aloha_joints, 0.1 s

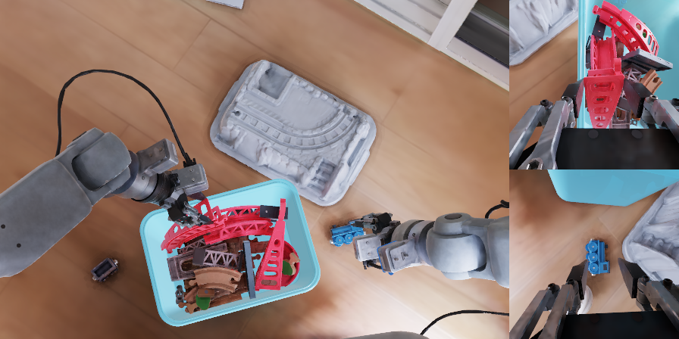R joints -17 29 -79 104 6 -18 -7, 289 -174 94, 25 36 -90, 94 12 31, 42. L joints 4 -42 67 -84 -38 25 45, 366 110 157, -17 -49 -86, -95 -14 26, 49. Camera 117 53 1445, 24 -3 -97, -14 -99 0
[0.077, -0.727, 1.164, -1.474, -0.671, 0.443, 0.791, 0.48, -0.290, 0.505, -1.370, 1.816, 0.110, -0.319, -0.127, 0.41]

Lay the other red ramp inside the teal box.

[0.074, -0.726, 1.163, -1.480, -0.672, 0.448, 0.791, 0.30, -0.290, 0.505, -1.370, 1.816, 0.110, -0.319, -0.127, 0.42]
